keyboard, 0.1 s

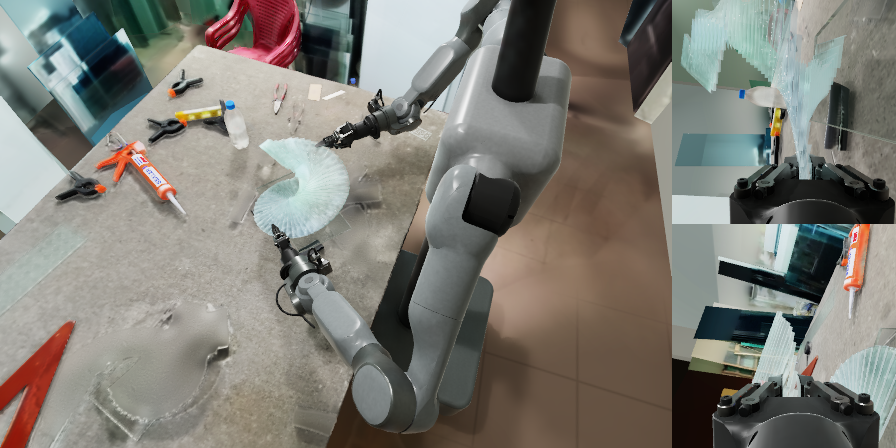R -52 878 841, -89 3 -45, -8 97 21, 17. L -176 975 619, -43 26 86, 24 96 -17, 13. Camera 1097, 0 84 54, 100 0 0

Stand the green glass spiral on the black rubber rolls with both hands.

R> a1 s4 x17 L> a1 f1 s3 x13
